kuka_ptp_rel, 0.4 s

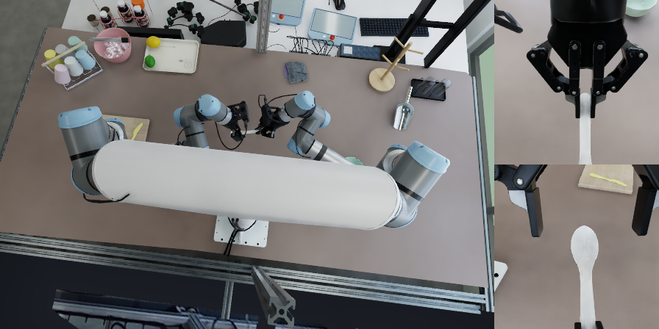R joints 38 -58 103 -59 136 -19, 376 -28 246, -15 59 -79, 97 24 0, 16. L joints -31 -125 -123 -91 -111 -2, 358 45 303, 10 -41 -91, -97 -24 0, 87. Camera -177 -19 1624, 27 2 -96, 11 -99 1

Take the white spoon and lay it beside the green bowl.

R: PTP_REL {A1 1.00, A2 -1.13, A3 -1.62, A4 2.53, A5 0.71, A6 0.15}
R: GRIP(0.6)
L: PTP_REL {A1 0.04, A2 -0.06, A3 0.03, A4 0.03, A5 0.03, A6 -0.01}
L: GRIP(87.6)
